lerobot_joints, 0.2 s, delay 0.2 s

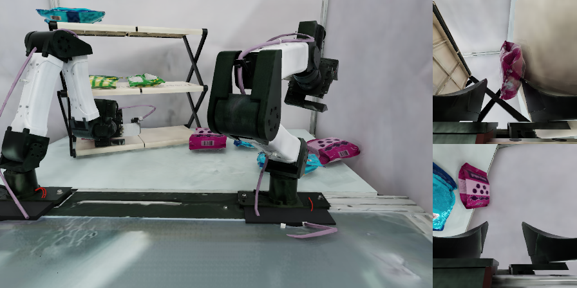R joints -30 27 35 -30 -4 -83, 205 -450 239, 84 -39 -37, 26 -30 92, 84. L joints -19 115 32 71 -35 82, 430 300 84, 94 30 -16, -15 -6 -99, 82. Camera -605 -178 324, 96 4 -28, 4 -100 0
{"right_j1.pos": -29.6, "right_j2.pos": 27.5, "right_j3.pos": 35.2, "right_j4.pos": -30.2, "right_j5.pos": -4.4, "right_j6.pos": -82.6, "right_grip.pos": 100, "left_j1.pos": -18.8, "left_j2.pos": 115.3, "left_j3.pos": 32.4, "left_j4.pos": 70.5, "left_j5.pos": -34.8, "left_j6.pos": 81.9, "left_grip.pos": 98}

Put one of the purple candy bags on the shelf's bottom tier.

{"right_j1.pos": -29.6, "right_j2.pos": 27.5, "right_j3.pos": 35.2, "right_j4.pos": -30.2, "right_j5.pos": -4.4, "right_j6.pos": -82.6, "right_grip.pos": 100, "left_j1.pos": -25.7, "left_j2.pos": 110.9, "left_j3.pos": 21.6, "left_j4.pos": 74.4, "left_j5.pos": -41.5, "left_j6.pos": 80.3, "left_grip.pos": 98}
